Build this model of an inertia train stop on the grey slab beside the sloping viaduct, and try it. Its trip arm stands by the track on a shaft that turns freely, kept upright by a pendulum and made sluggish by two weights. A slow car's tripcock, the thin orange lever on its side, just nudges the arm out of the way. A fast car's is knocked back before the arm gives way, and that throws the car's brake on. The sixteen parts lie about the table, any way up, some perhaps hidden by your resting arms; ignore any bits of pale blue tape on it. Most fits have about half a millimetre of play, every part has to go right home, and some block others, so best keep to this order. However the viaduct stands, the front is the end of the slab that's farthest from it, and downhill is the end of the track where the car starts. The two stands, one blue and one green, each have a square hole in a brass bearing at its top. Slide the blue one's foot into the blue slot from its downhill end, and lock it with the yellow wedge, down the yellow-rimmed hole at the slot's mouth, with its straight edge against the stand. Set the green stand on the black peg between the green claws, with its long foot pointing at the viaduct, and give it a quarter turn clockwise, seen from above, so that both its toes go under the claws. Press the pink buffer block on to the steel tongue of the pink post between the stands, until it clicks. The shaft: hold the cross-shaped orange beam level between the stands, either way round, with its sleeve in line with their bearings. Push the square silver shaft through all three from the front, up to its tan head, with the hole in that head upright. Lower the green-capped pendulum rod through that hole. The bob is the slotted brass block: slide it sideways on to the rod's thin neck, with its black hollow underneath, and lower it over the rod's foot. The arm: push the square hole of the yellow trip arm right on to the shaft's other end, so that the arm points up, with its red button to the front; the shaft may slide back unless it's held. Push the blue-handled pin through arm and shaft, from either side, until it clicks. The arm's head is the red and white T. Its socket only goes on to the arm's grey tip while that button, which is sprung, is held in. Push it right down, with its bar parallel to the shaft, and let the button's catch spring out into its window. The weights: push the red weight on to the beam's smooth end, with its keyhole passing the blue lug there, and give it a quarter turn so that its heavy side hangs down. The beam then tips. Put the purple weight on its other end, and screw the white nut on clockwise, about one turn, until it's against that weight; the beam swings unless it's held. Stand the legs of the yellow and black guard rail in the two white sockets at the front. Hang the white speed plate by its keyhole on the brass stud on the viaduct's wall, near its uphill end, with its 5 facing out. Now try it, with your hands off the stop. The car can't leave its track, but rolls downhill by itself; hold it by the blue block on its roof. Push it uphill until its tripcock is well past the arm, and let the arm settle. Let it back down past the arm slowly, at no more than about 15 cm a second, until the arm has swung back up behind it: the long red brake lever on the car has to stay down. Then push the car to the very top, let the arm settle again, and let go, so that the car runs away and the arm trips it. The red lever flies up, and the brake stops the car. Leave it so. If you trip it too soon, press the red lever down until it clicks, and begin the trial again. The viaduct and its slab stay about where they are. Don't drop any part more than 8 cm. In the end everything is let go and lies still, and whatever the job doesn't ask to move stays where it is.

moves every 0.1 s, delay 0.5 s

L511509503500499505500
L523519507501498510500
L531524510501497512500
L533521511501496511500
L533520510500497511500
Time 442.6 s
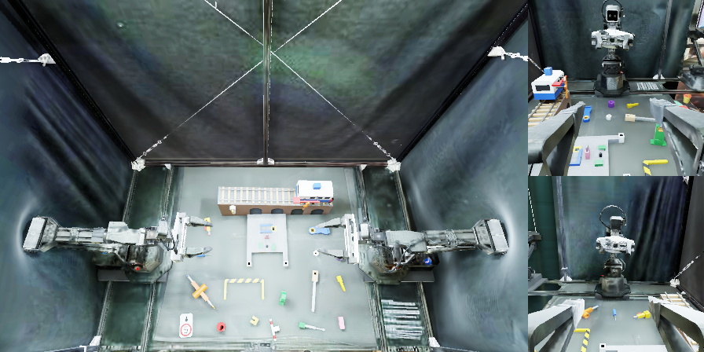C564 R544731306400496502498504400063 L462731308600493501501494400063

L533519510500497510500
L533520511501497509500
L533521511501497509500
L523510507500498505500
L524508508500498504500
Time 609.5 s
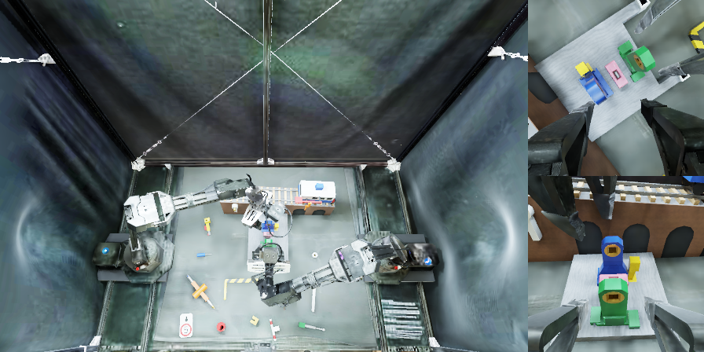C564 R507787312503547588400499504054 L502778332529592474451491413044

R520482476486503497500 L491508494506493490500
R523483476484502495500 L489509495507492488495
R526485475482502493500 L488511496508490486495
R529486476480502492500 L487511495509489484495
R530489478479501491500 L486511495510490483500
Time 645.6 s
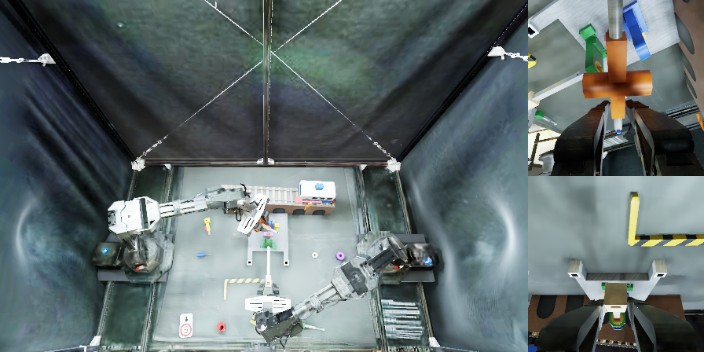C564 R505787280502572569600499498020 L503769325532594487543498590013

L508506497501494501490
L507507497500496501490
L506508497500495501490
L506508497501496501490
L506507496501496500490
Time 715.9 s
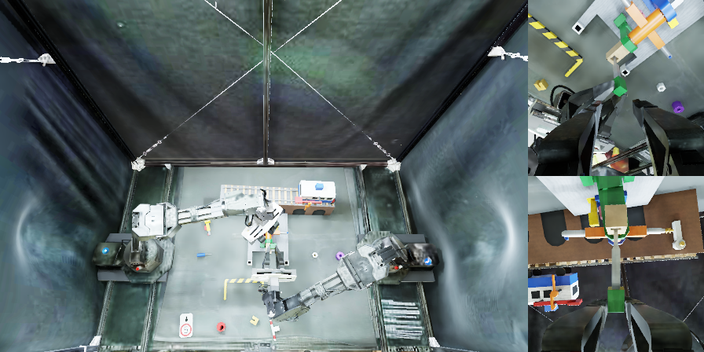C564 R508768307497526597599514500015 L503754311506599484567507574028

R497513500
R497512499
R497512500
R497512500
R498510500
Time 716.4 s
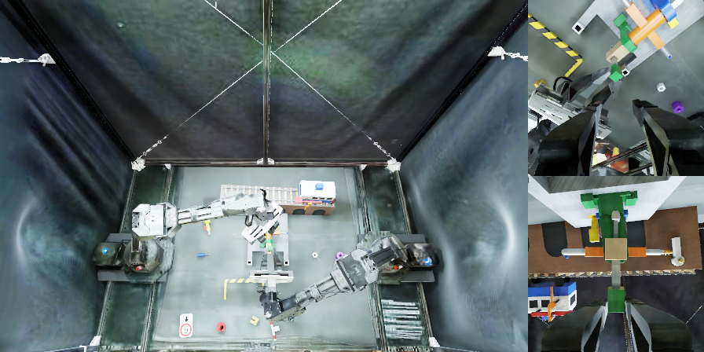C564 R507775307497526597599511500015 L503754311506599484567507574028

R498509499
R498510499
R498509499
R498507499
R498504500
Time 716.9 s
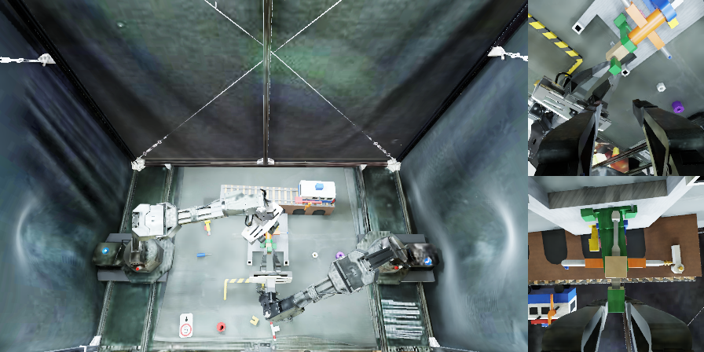C564 R506779307497526597599511500015 L503754311506599484567507574028

R498503500
R498503500
R498503500
R498503500
R498503500
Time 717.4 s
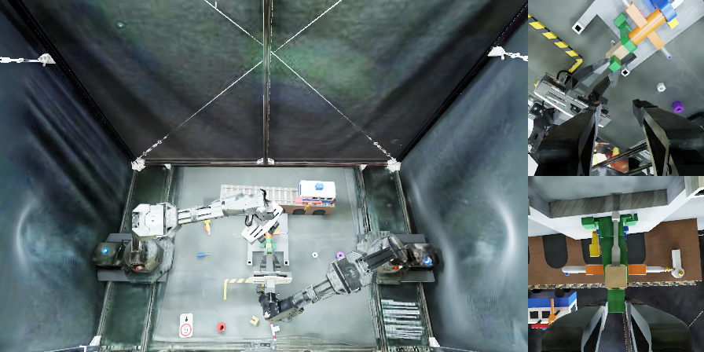C564 R506781307497526597599511500015 L503754311506599484567507574028

R498503500
R499502500
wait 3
R499504499501500499490
R499506499
R500505499
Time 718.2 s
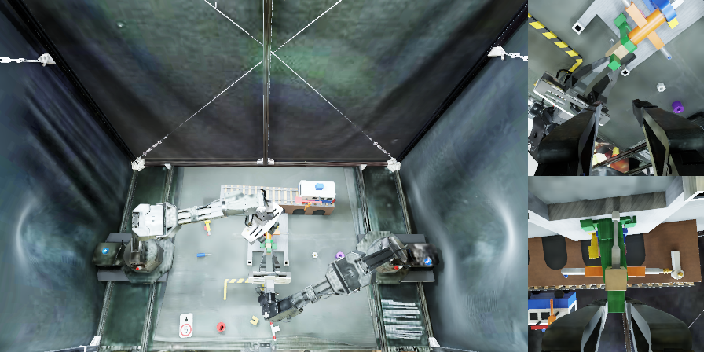C564 R506782307498526597599511500015 L503754311507599484567507574028

R500505499
R500505499
R500504499
R500505500
R500504499
R500505499
R500504499
R500505500
R500505499
R500505499
R500504499
R500504499
R499501500500499499514
R498499500
R498499500500499499513
R499498500
hold
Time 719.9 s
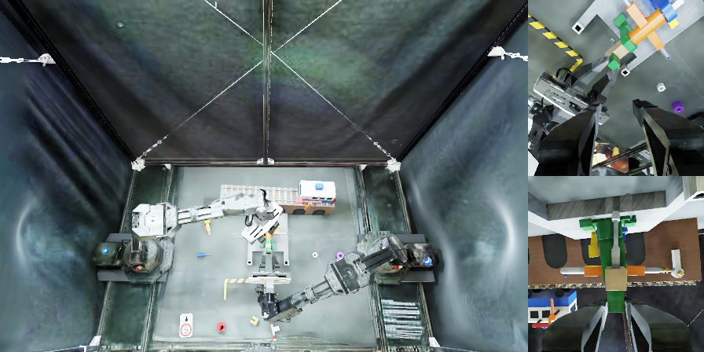C564 R506782307498524597599511499015 L503754311507599484567507574028

hold
hold
hold
hold
hold
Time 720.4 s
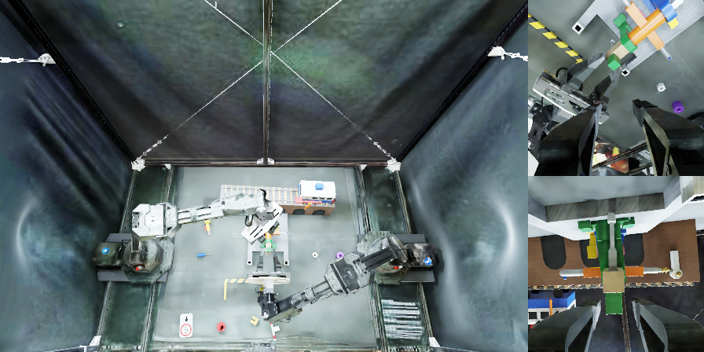C564 R505782307498525597599511500030 L503754311507599484567507574028

hold
hold
R500496487
R500493473
R504487468495501502500
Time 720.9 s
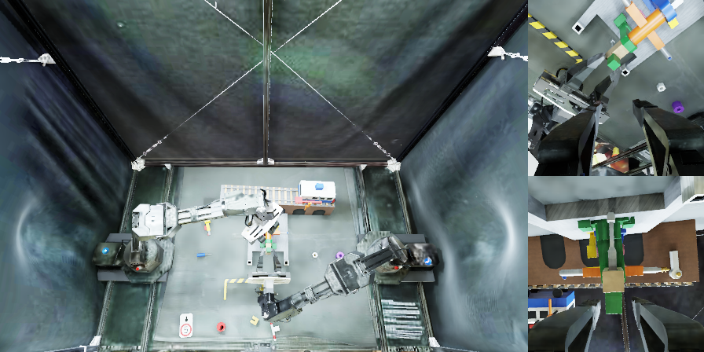C564 R505782307497525597600510500030 L503754311507599484567507574028

R509483466491501505500
R514478479486503509500
R517471491482505513500
R520471499481506514500
R521475503481506513500
R522477505481506513500
R522479506481507514500
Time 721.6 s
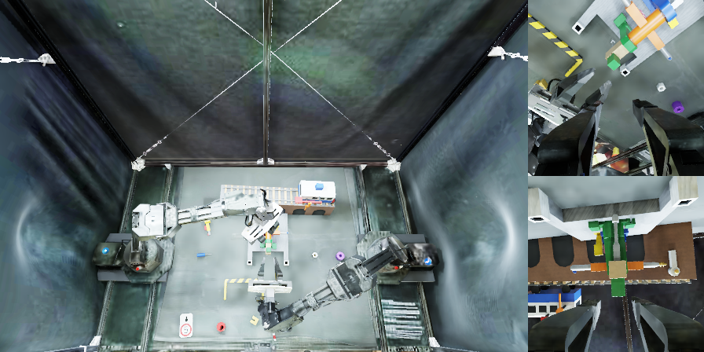C564 R507779298499530595599511497030 L503754311507599484567507574028

R523480505481508514500
R523482505481508514500
R523484504482508514500
R523485503482508514500
R523485502482509514500
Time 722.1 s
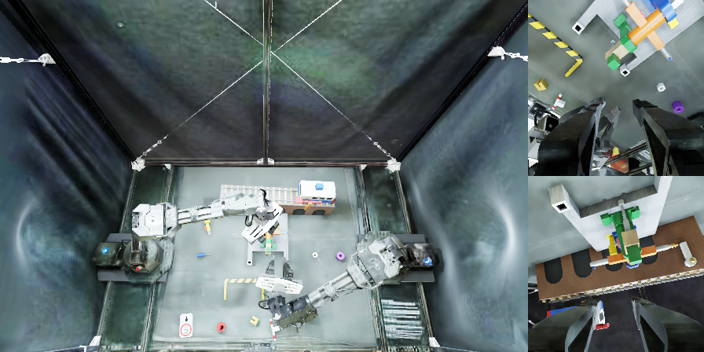C564 R515768298499555584595527484030 L503754311507599484567507574028

R523486501482509514500
R523487500482509514500
R523488500482510513500
R522490500483510513500
R522491499483511513500
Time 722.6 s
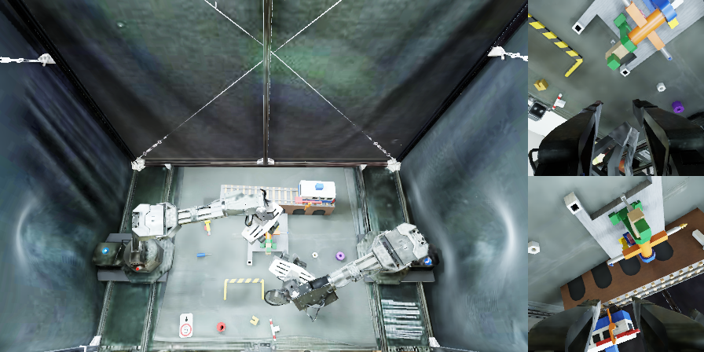C564 R524760300495575566585538464030 L503754311507599484567507574028

R522491498483511513500 L500509487501507500500
R521491497483510513500 L500515476502514500500
R520492496483510513500 L497522465503519500500
R519493496483510512500 L494524458503521500500
R513497496488508508500 L494517469502515500500
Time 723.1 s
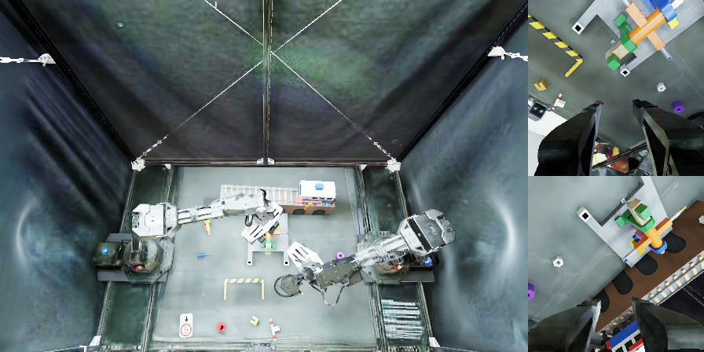C564 R534754302486587547570542442030 L503754311507599484567507574028

R513497496488508508500 L493516471503515500500
R515497494486509509500 L491519470503518500500
R511498495489507508500 L493514475502515500500
R511498495488507508500 L491515471502516500506
R514498494486509509500 L489519470503518500506
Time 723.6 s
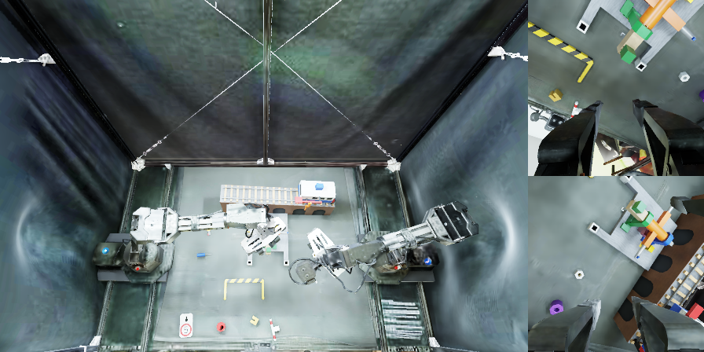C564 R543748302475593528553537424030 L503760301504599486581505559028

R510499495489507507500 L491515476503514500500
R510498495488508508500 L490515473503515500500
R512497493486509509500 L489517471503518499500
R515495493484511511500 L487521466503522499505
R515495492483511512500 L486522462503523499505
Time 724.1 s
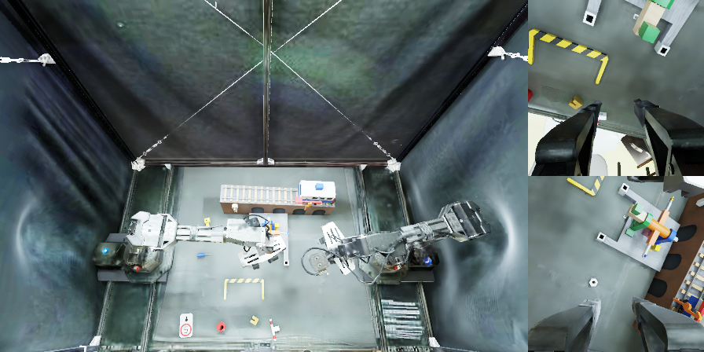C564 R549745301465592515540530413030 L500767291502599488592503539032

R514495492483510512500 L486523463504523500505
R513495492482510512500 L487524465504523500500
R507499493488507507500 L488527464504523501500
R501503495493503502500 L488530464504523501500
R497506495497501499500 L491524476503515501500
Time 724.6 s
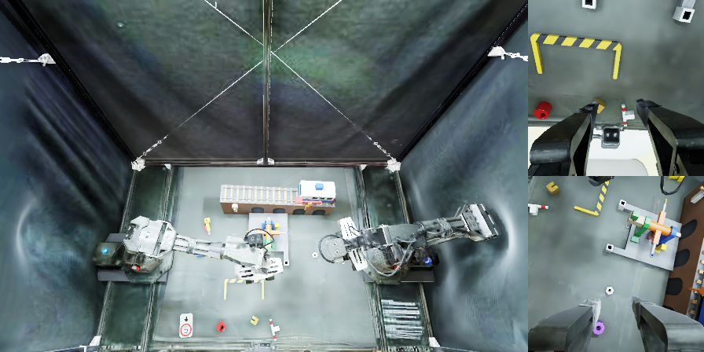C564 R556741300451587503524517404030 L497773279501600492599500513037

R496506496 L492524476503515501505
R496506497 L494525476503516501505
R496506496 L494524478503514501500
R497506495 L496522478502512501500
R496506495 L499520482502509501500
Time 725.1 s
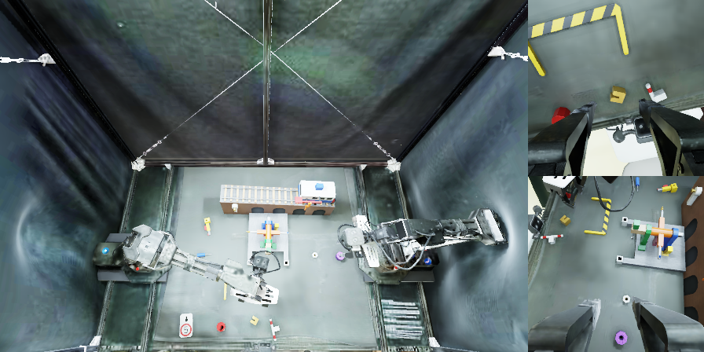C564 R561738299440580495513503401030 L493781264501600496598498480040

R496506495 L501518485502507500500
R497506495 L501515487502506499500
R497506496 L501513489501506500500
R497507496 L501511490501505500500
R497507496 L501511490501504500500
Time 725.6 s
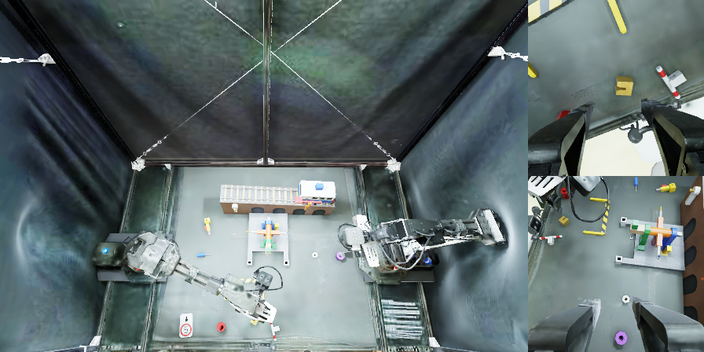C564 R561738299440580496512503401030 L492789255500600498593500462045

R496506496 L500511490501504500500
R496506496 L500510490501505500500
R496505495 L500509491501505500500
R496506496 L501506493501503499500
R496505496 L500505495
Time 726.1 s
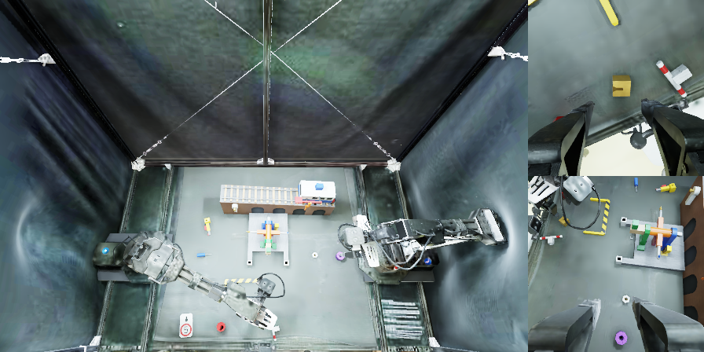C564 R561738299439579495512503401030 L492793252500600499590500456045

R496506496 L500504496
R496506496 L499504496
R496506496 L499504497
R496506496 L499504497
R496506496 L499503497
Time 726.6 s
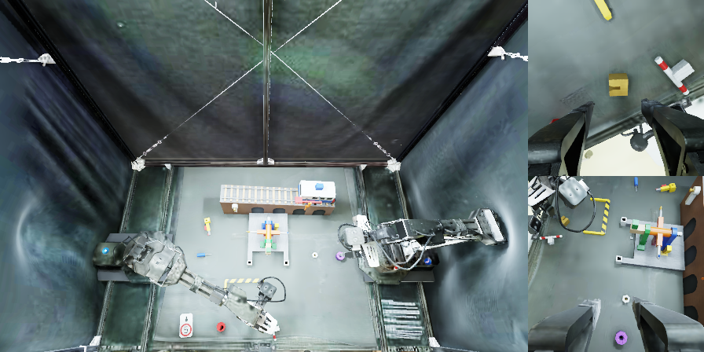C564 R561738299440579495512503401030 L492795250500600500588500453045

R497505496 L500502498
R498503497
R499501498
hold
hold
hold
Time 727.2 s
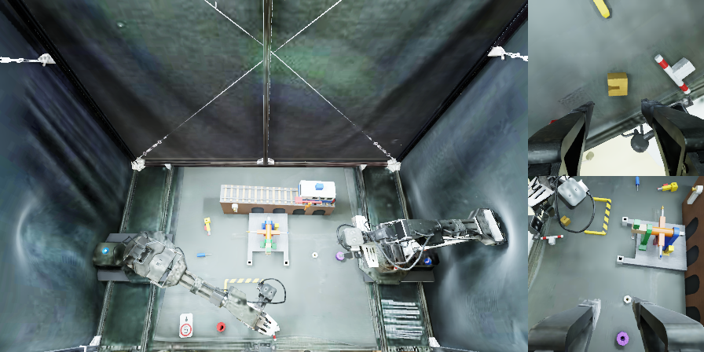C564 R561739299440580495512502401030 L492796249500600500588500452045

hold
L500508499
L500516499499501500500
L500519499
L497519501
L495517502
L495515503
L496513502
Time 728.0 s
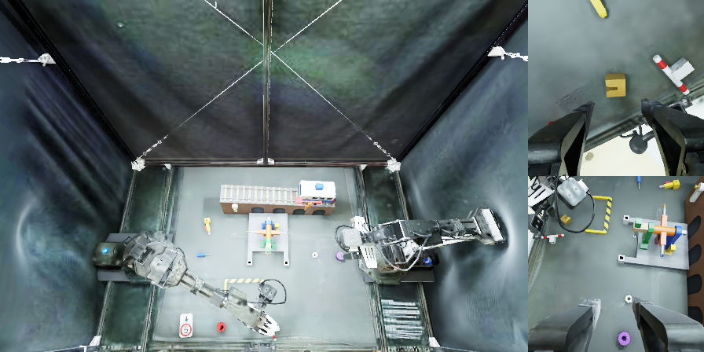C564 R560740298441580494512502401030 L493798248501600500588499452045

L496511503
L495511503
L495512503
L495512503
L495509503
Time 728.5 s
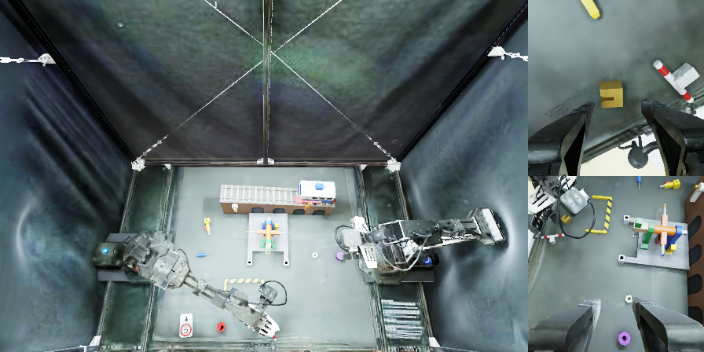C564 R560740298441580494512502401030 L494803248502600499588498452045

L496506503
L495505503
L496504503
L495504503
L495504503
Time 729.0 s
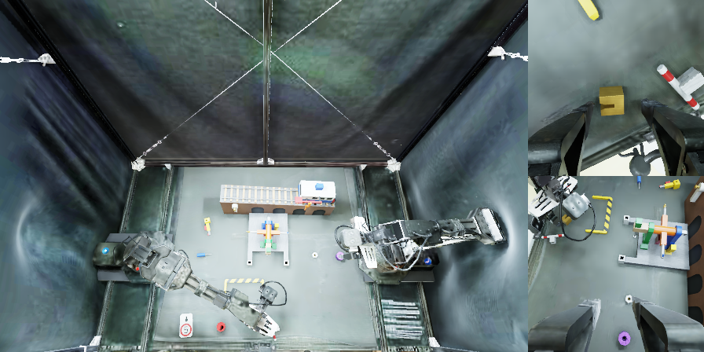C564 R560740298441580494512502401030 L494806248502600499587498452045

L495504503
L495504503
L495504503
L497503502
L498501502
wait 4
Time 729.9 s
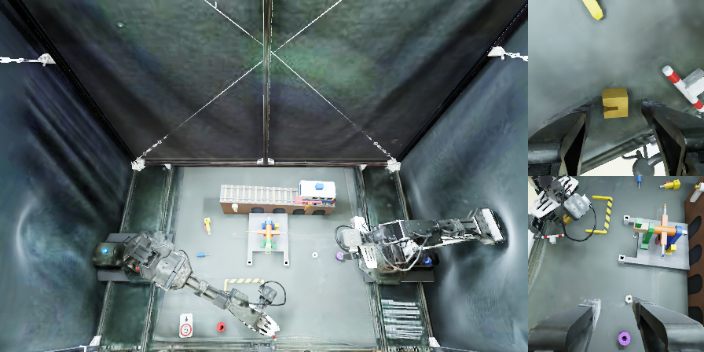C564 R560740298441580494512502401030 L493807248501600499587499451045

L500500500500499500466
L501499500500500500466
L500500500500500500479
L500500500500499500488
L501500500500499500488
L501499500500499500488
hold
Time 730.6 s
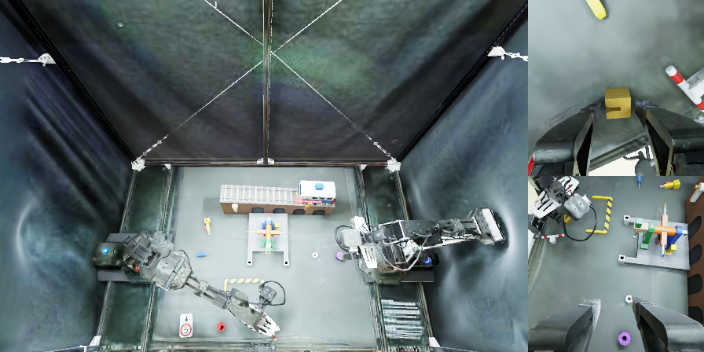C564 R560740298441580494512502401030 L492808248500600499587499451028

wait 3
L499488503500500500490
L498476506
L494470518500504499490
L493470528499506498490
L493476534499505499490
L492481538499505499490
L488486539499507499490
L488487538499507498490
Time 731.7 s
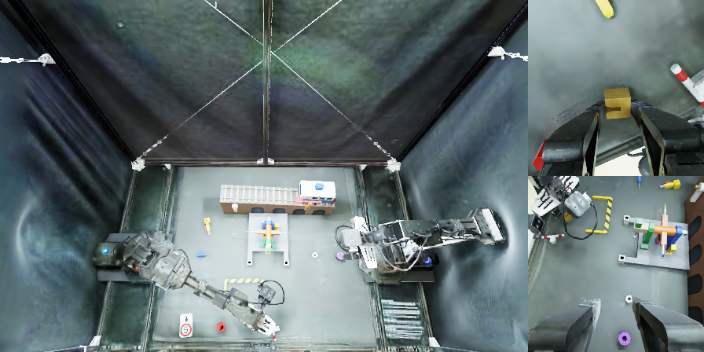C564 R560740298441580494512502401030 L491805249499600500587501450024

L487490538499507498490
L486492539500508498490
L485494538500508499490
L485496538500509499490
L484498539499509498490
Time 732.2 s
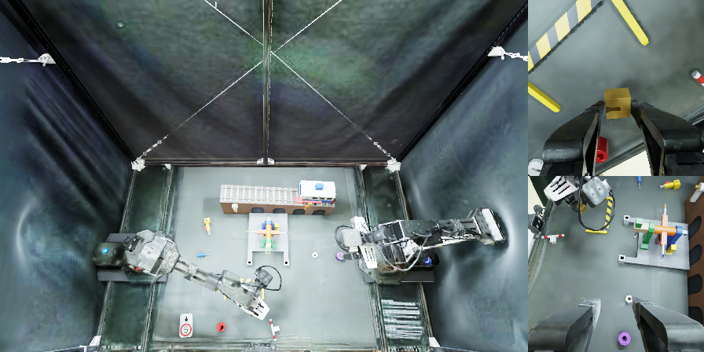C564 R560740298441580494512502401030 L486798264498600500581501441024

L484500538499509498490
L483502538500509498490
L482505536500509499490
L484505533500509499490
L489504524500506499490
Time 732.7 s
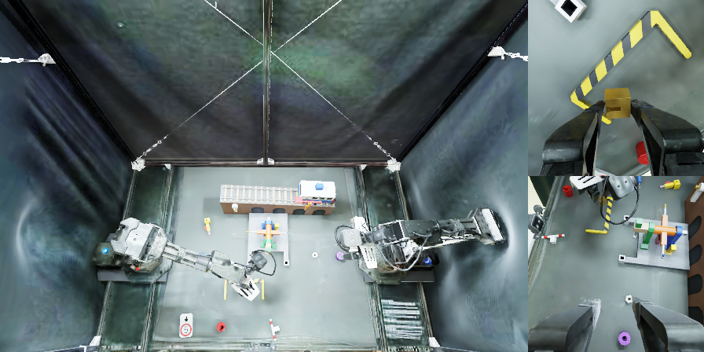C564 R560740298441580494512502401030 L478796279499600500571501430024

L493507519500505499490
L496509516500505499490
L496510516500504499490
L497509514500503500490
L497508511500503500490
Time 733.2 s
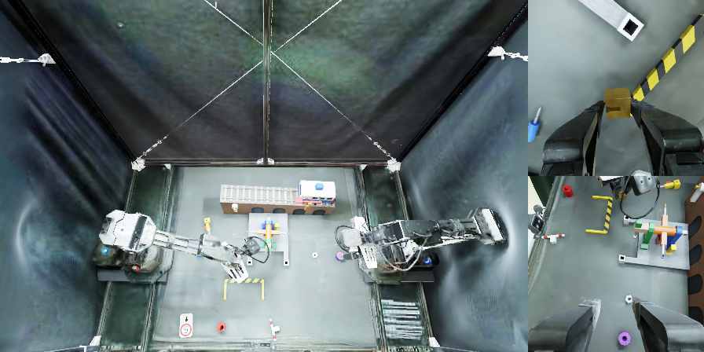C564 R560740298441580494512502401030 L471797294499600500560500420024

L498507510
L498508509500502500490
L497508509500502500490
L497509509500502500490
L497508507
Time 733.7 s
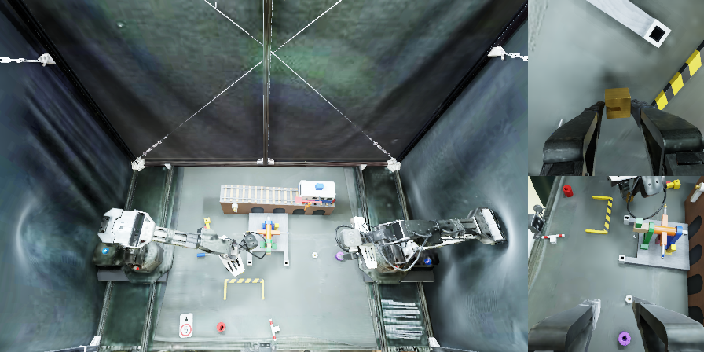C564 R560740298441580494512502401030 L469800300500600500554500416024

L498506505
L499505504
L499504502
L499504502
L499504502
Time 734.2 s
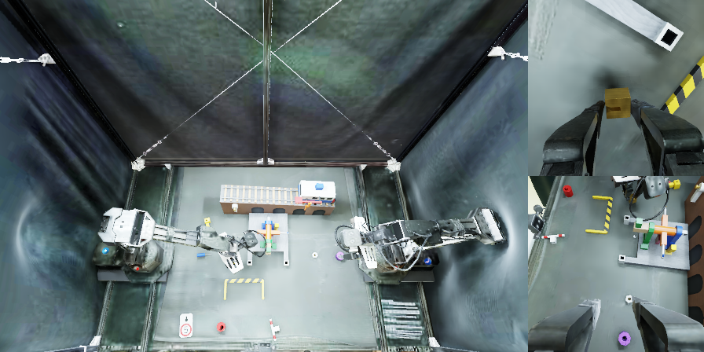C564 R560740298441580494512502401030 L468802303501600499551499414024

L499504502
L499504502
L499503502
L499503502
L499503502
L499503502
L499503502
L499503502
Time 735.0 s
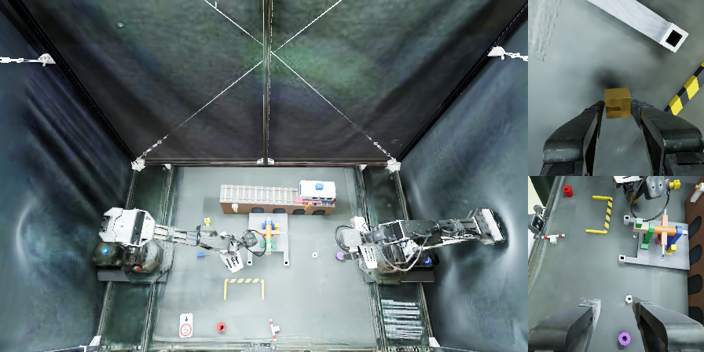C564 R560740298441580494512502401030 L468803303501600499551499414024

L499502502
L499503501
L499502501
L499502501
L499502501
L499502501
L499502501
L500502501
L499501501
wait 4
L500503501
L501506500500501501490
L501508499
L501506499
L502506499
L501507499
L500505499
L500502499
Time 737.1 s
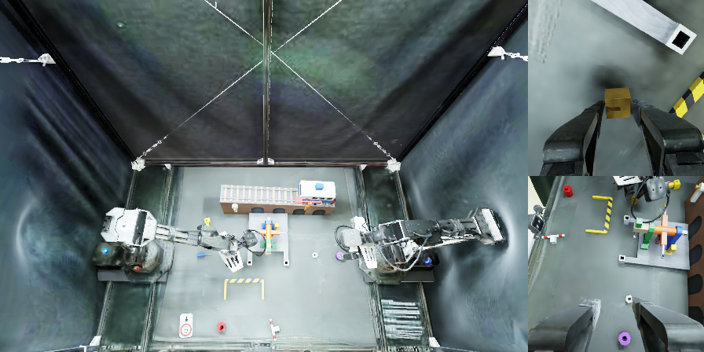C564 R560740298441580494512502401030 L467805304500600500550500414024

hold
hold
hold
L500501499500500500515
L500501499500500500515
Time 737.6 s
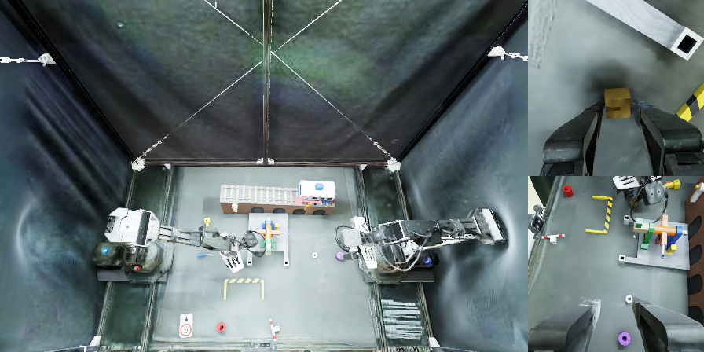C564 R560740298441580494512502401030 L468807304500600500550500413023

L500500499500500500511
hold
hold
hold
hold
L500492499
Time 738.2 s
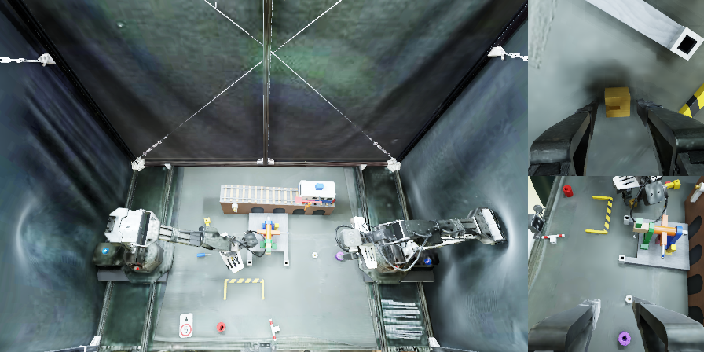C564 R560740298441580494512502401030 L468807304500600500550500413037

L500483499
L501475500
L506469500
L507477499
L507485499
L507491499
L507492499
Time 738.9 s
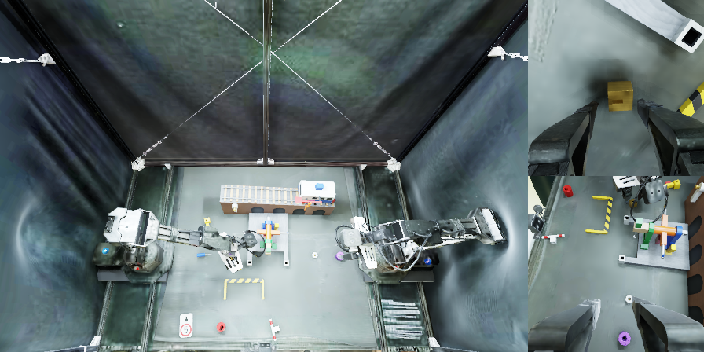C564 R560740298441580494512502401030 L466806304497600500550501413037

L508492500
L507493499
L505495499
L504495499
L504495500
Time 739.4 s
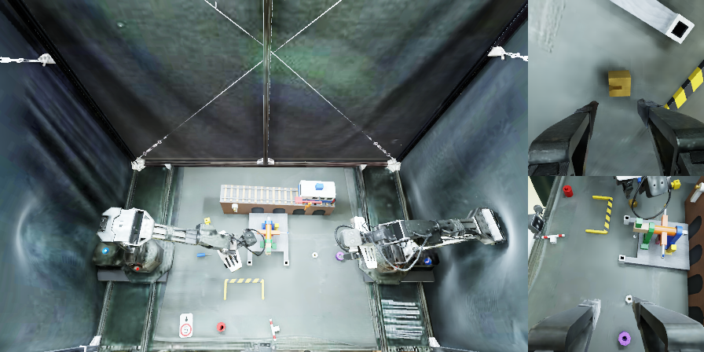C564 R560740298441580494512502401030 L466801304497600500550501413037

L504495500
L504496499
L504496499
L504496499
L504496500
L504496500
L504496500
L504496499
L504489499501506500500
L505482497502513502500
L505482497503519503500
L505485495504521503500
L504490495504522504500
L504493495504522505500
L504496495504522506500
